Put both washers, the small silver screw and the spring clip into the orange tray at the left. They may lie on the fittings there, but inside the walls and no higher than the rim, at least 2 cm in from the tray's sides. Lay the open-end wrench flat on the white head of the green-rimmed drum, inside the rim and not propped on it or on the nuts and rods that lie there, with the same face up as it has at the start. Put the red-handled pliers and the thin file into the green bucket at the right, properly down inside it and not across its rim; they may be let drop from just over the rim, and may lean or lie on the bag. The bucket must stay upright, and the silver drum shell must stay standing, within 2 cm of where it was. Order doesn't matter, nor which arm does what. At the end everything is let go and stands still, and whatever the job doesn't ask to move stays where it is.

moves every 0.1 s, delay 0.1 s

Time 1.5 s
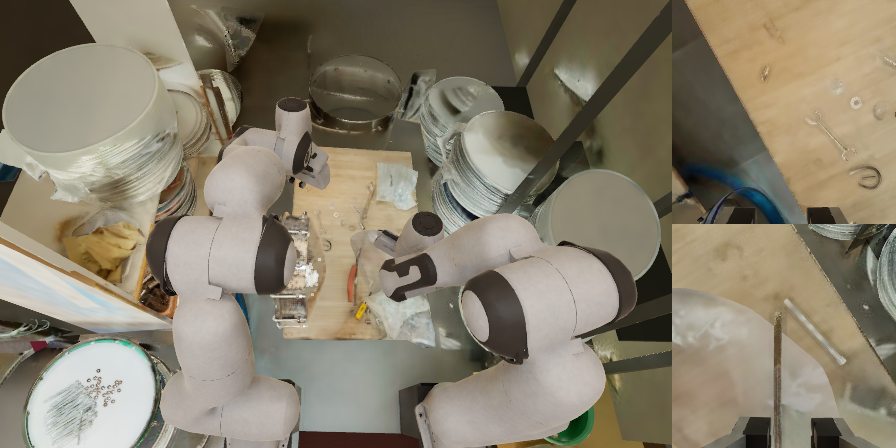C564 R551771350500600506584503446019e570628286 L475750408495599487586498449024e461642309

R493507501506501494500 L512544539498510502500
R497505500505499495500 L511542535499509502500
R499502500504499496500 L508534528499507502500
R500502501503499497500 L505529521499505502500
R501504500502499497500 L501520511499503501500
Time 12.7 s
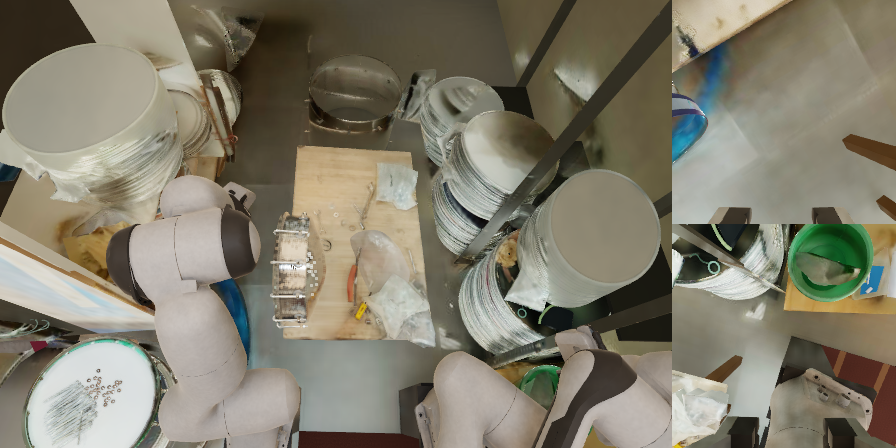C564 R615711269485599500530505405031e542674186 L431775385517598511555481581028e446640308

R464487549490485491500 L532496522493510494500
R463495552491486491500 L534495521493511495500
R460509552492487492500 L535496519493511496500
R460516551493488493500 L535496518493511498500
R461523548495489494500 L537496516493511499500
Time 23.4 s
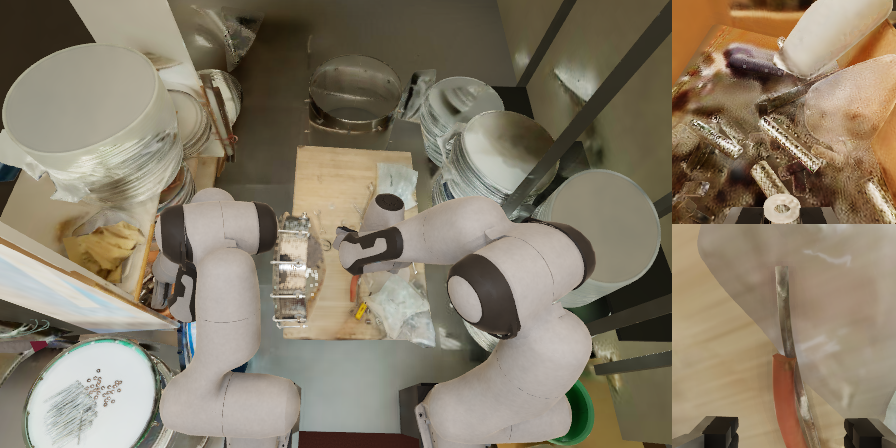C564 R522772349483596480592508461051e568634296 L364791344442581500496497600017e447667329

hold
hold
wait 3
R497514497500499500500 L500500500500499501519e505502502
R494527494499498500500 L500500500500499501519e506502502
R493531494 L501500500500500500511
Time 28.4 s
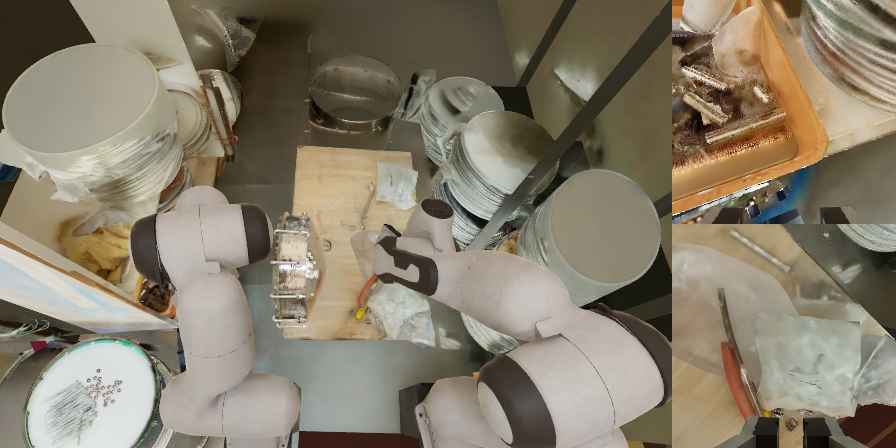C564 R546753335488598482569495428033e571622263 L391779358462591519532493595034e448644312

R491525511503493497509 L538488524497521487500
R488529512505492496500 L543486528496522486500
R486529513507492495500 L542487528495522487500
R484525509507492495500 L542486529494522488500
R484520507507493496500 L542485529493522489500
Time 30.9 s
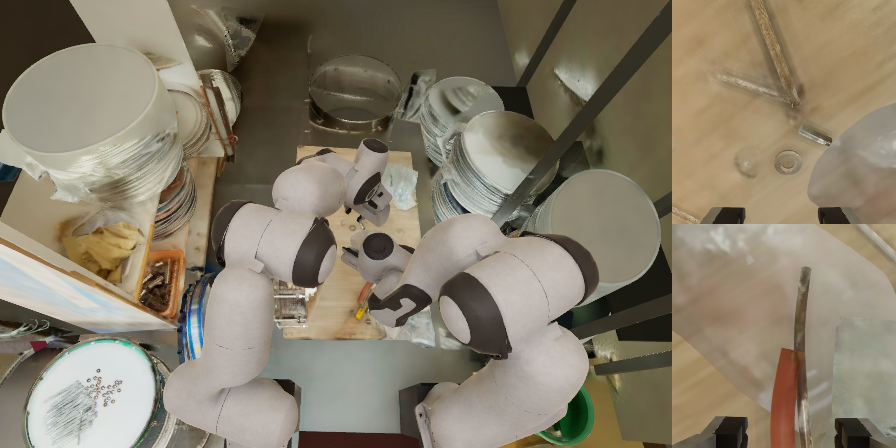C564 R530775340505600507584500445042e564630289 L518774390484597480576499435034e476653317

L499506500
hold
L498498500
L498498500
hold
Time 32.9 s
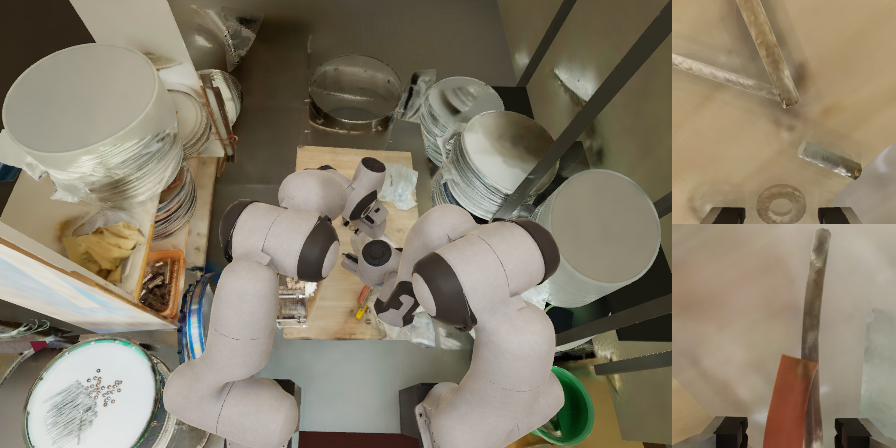C564 R530787341505600507585500447042e557639300 L515788386483597480575500434034e477659321

R500503500 L500504501
R500502500500500500495 L501503501500500500495
R500501500500500500495 L501503501500500500495
R499500500500500500495 L501503501500500500495
R500500500500500501495 L502503500500500500495
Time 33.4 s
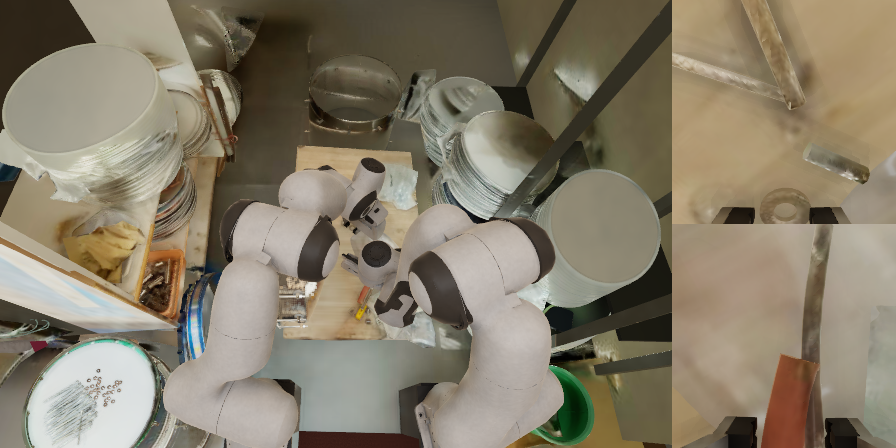C564 R530788341505600507585500447033e556639300 L515788387483597480575500434027e477659321

R500500500500500500495 L502503499500500500495
R500500500500500500495 L501503500500500500495
R501500500500500500495 L499503501499500500495
R501500500500500500495 L500503500499500500495
R500500500500500500495 L498503501500500500495
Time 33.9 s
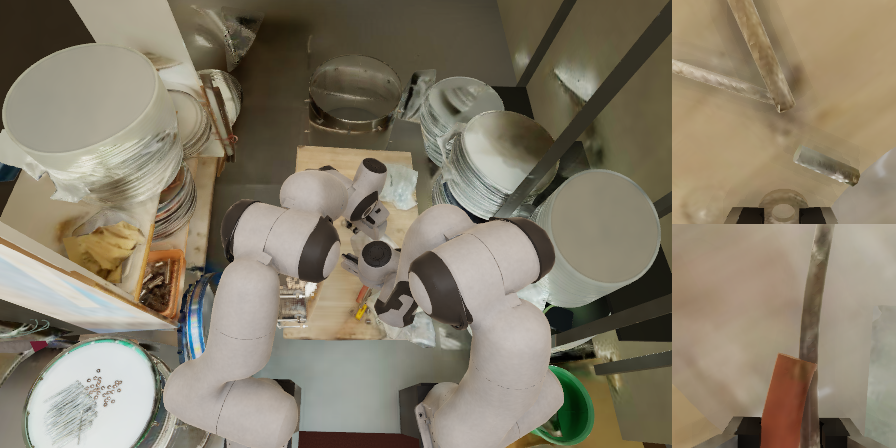C564 R530788341504600507585500447025e556639300 L515788386483596480575500434016e477660321

R500500500500500500507 L498503501500500499495
L498503501500500499495
R500497500500500500504 L498503501500500499507
R500494500 L498503501
R500488500 L498503501
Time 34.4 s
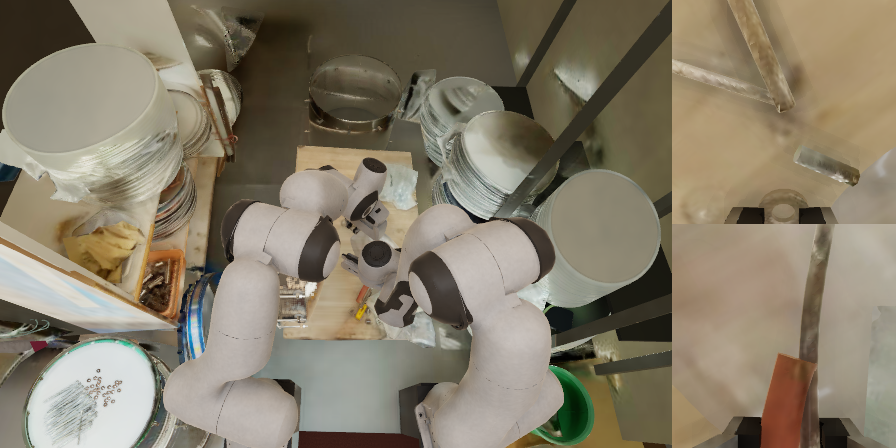C564 R530787341505600507585500447025e558638299 L515788386483596480575500434016e477660321

R499484500 L498503501
R499482499 L498503501
R499482499 L498503501
R500489500 L498503501
R500496500 L498503501
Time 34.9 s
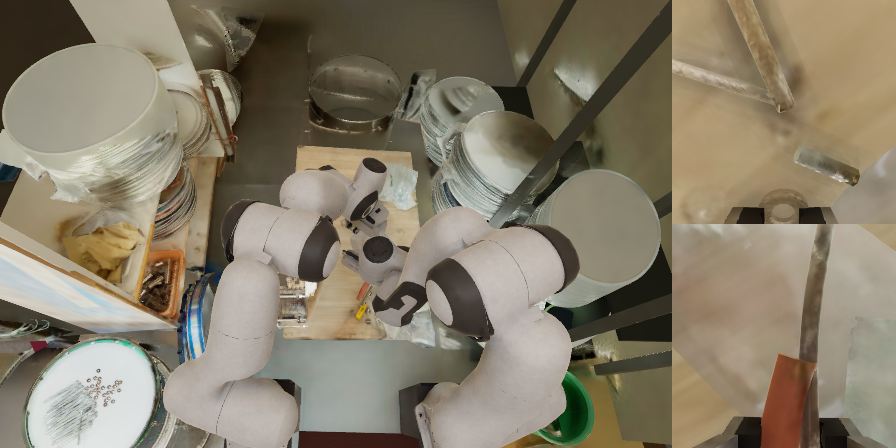C564 R530780341505600507585500447025e561634295 L515788386483596480575500434016e477660321

L498503501
L498503501
R498499501 L498503501
R498499501 L498503501
L498503501
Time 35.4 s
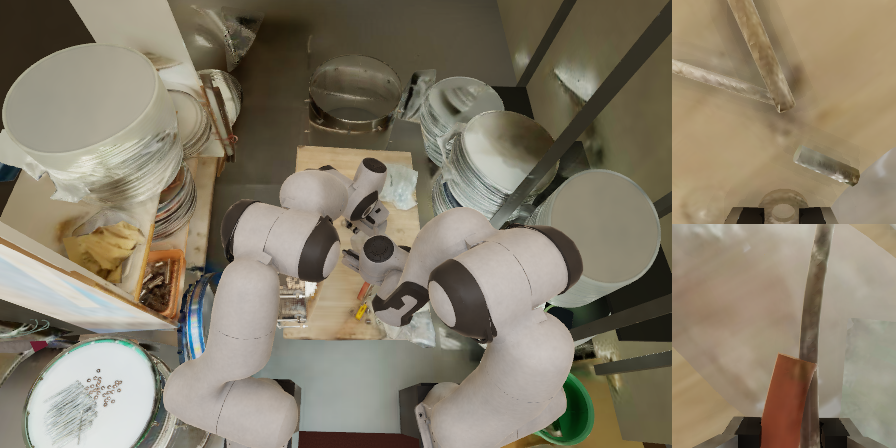C564 R530780341505600507585500447025e562634295 L515788386483596480575500434016e477659321

L498503501
L498503501
L498503501
L498501501
L498499501
L498496501
L498492501
L500493500
L501495499
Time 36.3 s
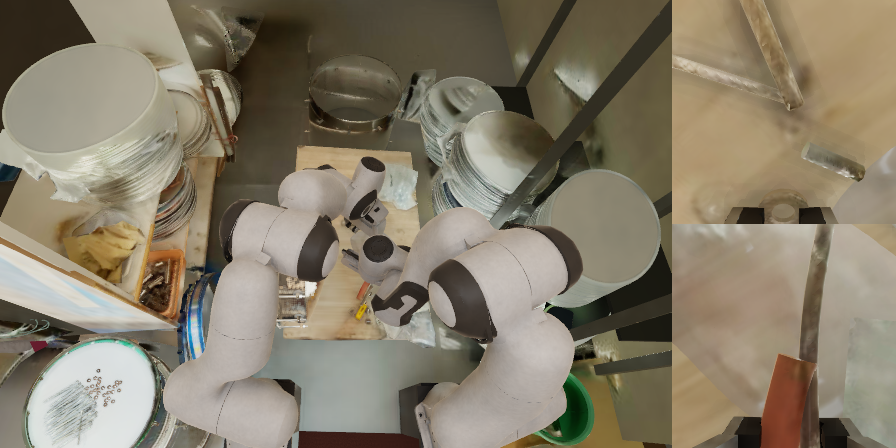C564 R530780341504600507585500447025e562634294 L515787387483597480575500434016e477659321

hold
hold
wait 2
R511491497498503498500 L499492501
R521483494497506495500 L498486502500498500500
R535469489496510493500 L489477505500494500500
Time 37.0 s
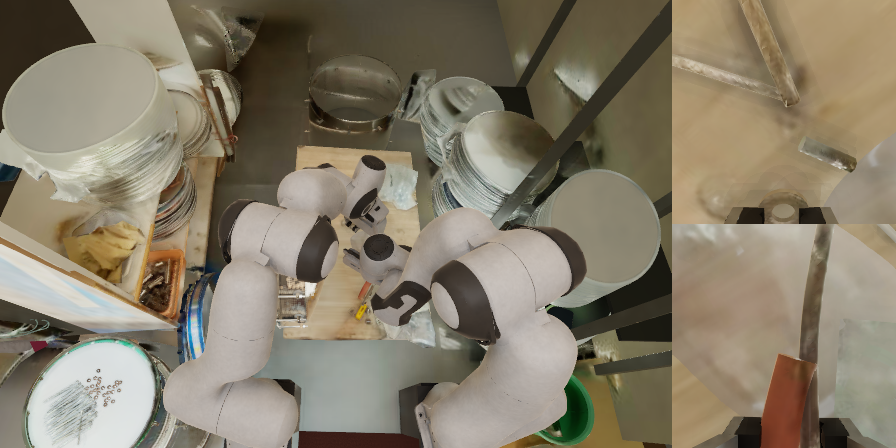C564 R536775340510599504581494441025e566630285 L514783388484597480577499436016e475656319

R540462484495514493500 L481473507500490500500
R542457479494515494500 L469474509500487500500
R541456478494514495500 L465477508500484500500
R537457474494514497500 L463483506500483500500
R537457474494514498500 L462485506501483500500
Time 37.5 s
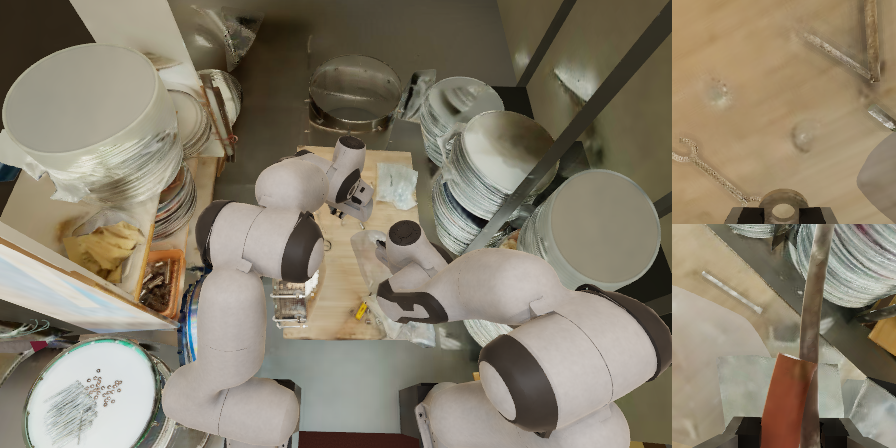C564 R558753328518598489561480423025e574623254 L497771393490597476592500460016e468649316

R536456472495514500500 L461487505501483499500
R535456472496514501500 L461488504501483498500
R533457469497513503500 L461490503502483498500
R532458468497513503500 L461491502503483498500
R531458467498513504500 L461492499503483498500
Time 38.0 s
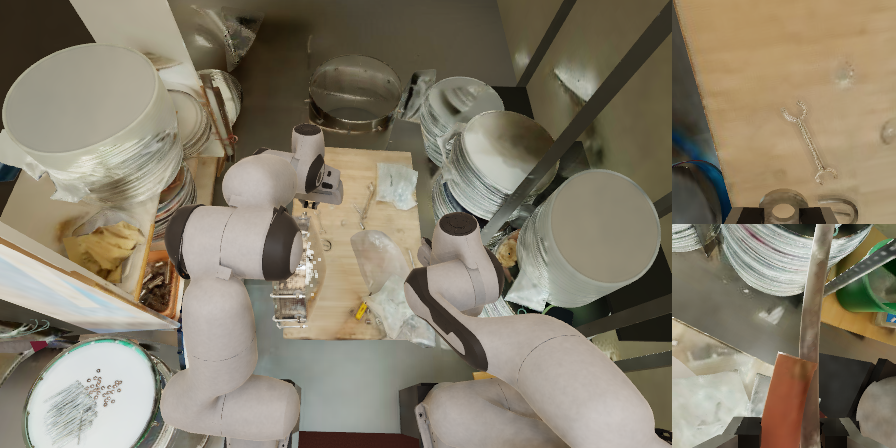C564 R574733314512597479541476412025e579629220 L478765395500597477599498489016e460644312

R530458467499513505500 L459493497503483497500
R530459464500514506500 L460495494505483497500
R530460462501514506500 L461496492506483496500
R531460461503514506500 L462497489507484497500
R531461460504514507500 L461498488507484497500
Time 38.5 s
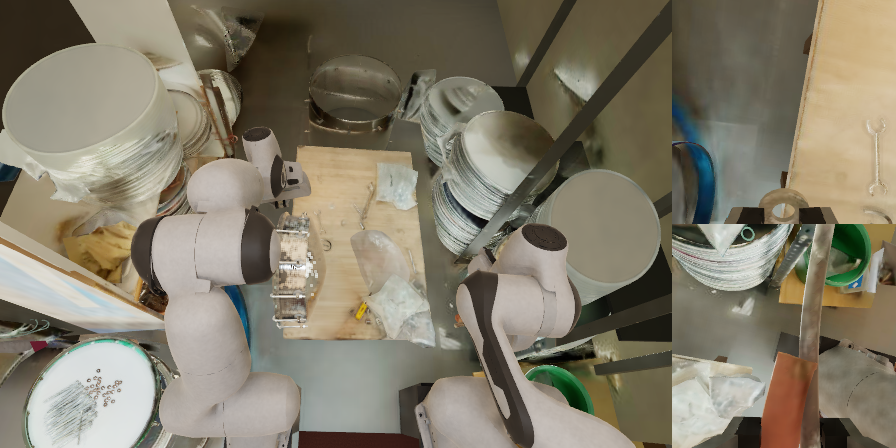C564 R590709293494598480517482403025e571654189 L454762392512599489597490523016e451638305

R532465458505514507500 L462500486508485498500
R533468457506514507500 L463502483509485499500
R535475455508515508500 L464503482510485500500
R536480453510516509500 L465504481509485501500
R538496456512517509500 L466505480509485502500
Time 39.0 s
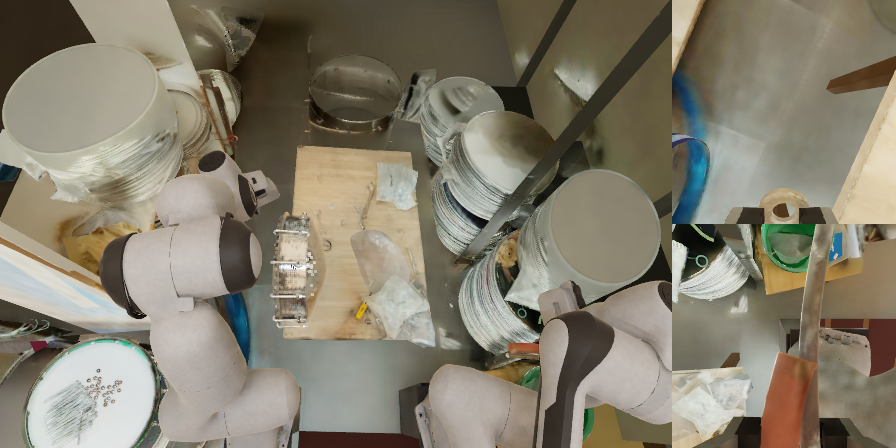C564 R606696272478597497492495400025e555672181 L435763385514599507587484546016e446634299

R539507459512518508500e462515509 L467506480509485503500
R540524468511518509500e467501514 L469507479509485505500
R540533474510518509500 L469507479508484506500
R540543484508517509500 L471507480507484506500
R539548490507516509500 L471508480506484507500
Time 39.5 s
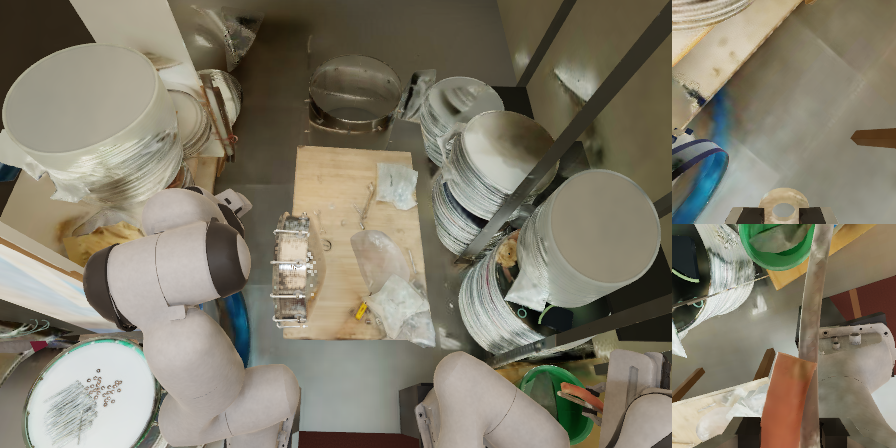C564 R627710254466590529456512411025e543674185 L416767373499597525570483570016e443633298

R538551496506516509500e520472501 L472509481505484508500
R538552498505516509500e528468501 L472511480504484509500
R537553501504515510500 L472510480503483509500
R536554504505513510500 L472510480503483509500
R537555505505513509500 L473511481502483510500
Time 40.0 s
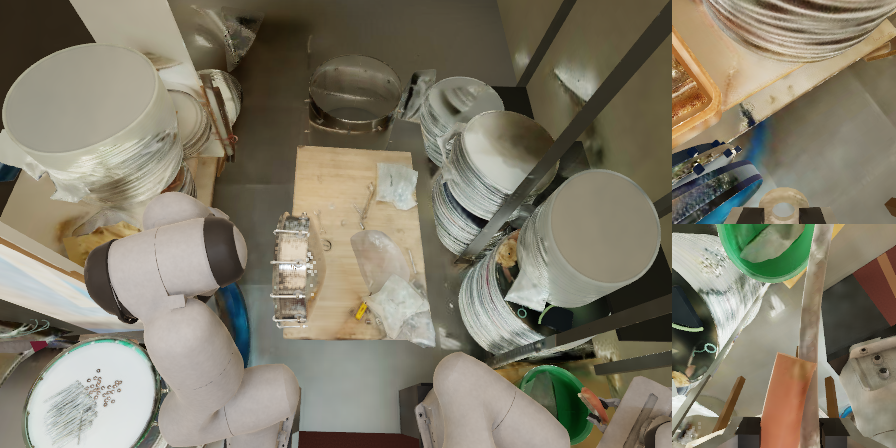C564 R643734254462580546433511426025e555666184 L402771364478593528549486586016e442637303

R536556505504513509500 L472512480501483510500
R533557506504512509500e562500493 L472513482500483510500
R532559507504512509500e563509493 L472513484500483509500
R531560507504511508500 L469515482499484509500
R530560507505510507500 L469515483498484509500
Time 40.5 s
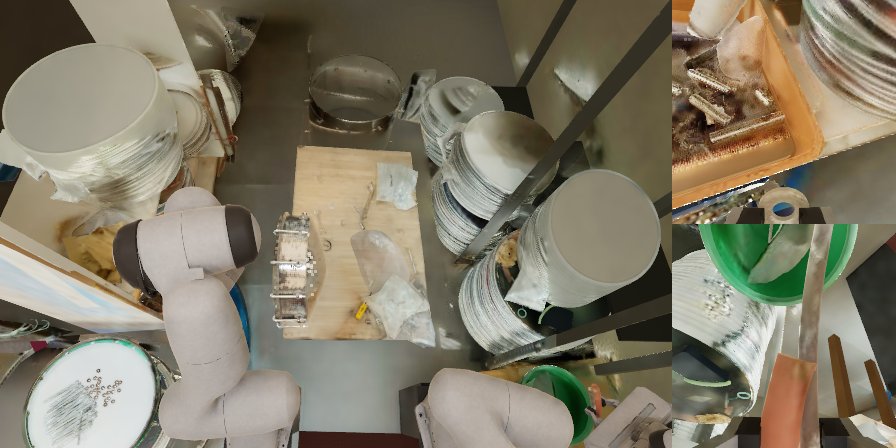C564 R661766258463568563416504446025e586673178 L384779352453587515519493598016e445648315

R527562507505510507500 L469516485498485509500
R525563506505509506500 L471517488498486508500
R521560505504507505500 L473518490498489506500
R519558504503505504500e534540504 L474517491498491505500e513531520
R513549501501503503500e527530506 L480514497499494503500e508524514
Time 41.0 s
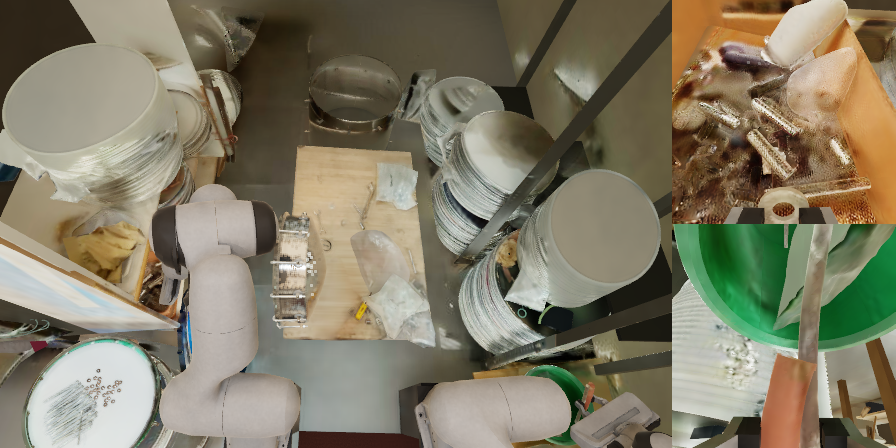C564 R671796261466558574409500458025e604692176 L370788345441581501498497600016e449661326

R509541501500502502500 L484512498499496502500
R504527500 L488509500
R501522498 L489507500
R500511498 L495503500
R501504499
